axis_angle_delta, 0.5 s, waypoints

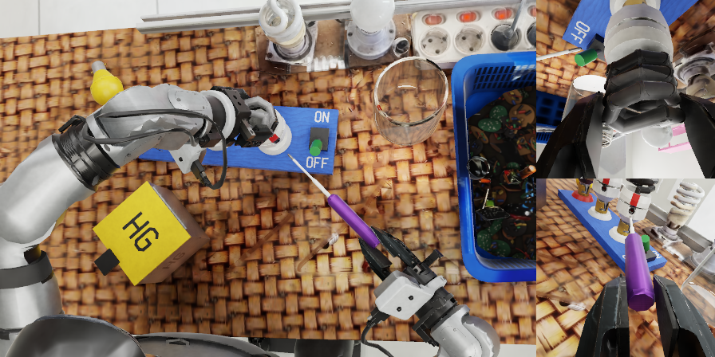R 179 -199 101, 72 67 -18, 69 -64 34, 18. L 335 -47 144, 24 -35 -90, 82 57 0, 52. Camera 145 -202 853, 15 19 -97, 4 -98 -18

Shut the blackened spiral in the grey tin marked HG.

right position: -1.0 0.6 -1.2; rotation: 0.87 0.44 -0.21 14.6; gripper: 0.3
left position: 0.0 0.0 0.0; rotation: -0.23 -0.77 0.60 0.1; gripper: 4.0
